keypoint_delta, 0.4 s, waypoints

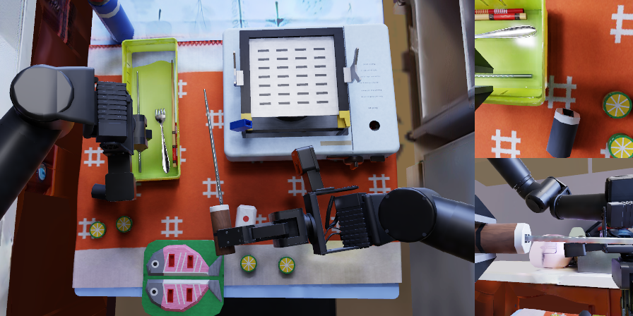R -30 643 -6, -98 -9 -15, -9 100 -2, 30. L -228 794 178, -10 99 0, -99 -10 -8, 14. Camera 843, -2 98 19, 100 2 0

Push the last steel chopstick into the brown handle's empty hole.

R500500500497530500503470501 L502532503493499501502501501
